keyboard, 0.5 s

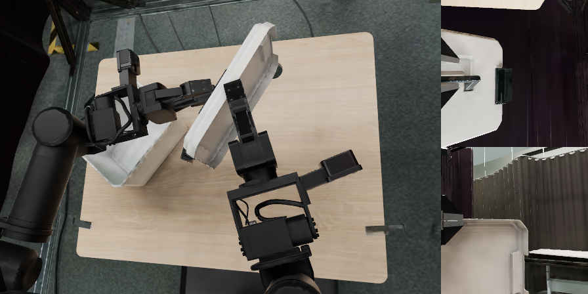R -98 437 179, -26 -6 97, -8 100 4, 1. L -177 547 234, 98 4 20, 5 -100 -4, 23. Camera 811, -26 94 21, 96 26 0

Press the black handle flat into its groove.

R> x1 L> d21 f29 s13 i2 j2
